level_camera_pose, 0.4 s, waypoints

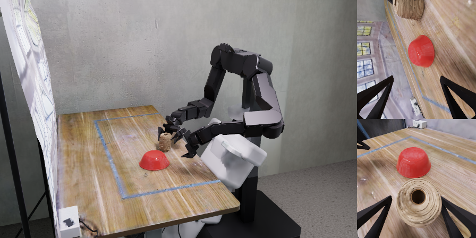R -65 760 1730, -34 54 -77, -91 2 42, 97. L -3 701 1508, -76 55 35, 50 83 -23, 98. Camera 824, 0 34 94, 100 0 0
R484690683466554423409502542097 L499675627424555535550583477098

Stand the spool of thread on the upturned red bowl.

R482688682465553423409501541090 L499675627424555535550583477099
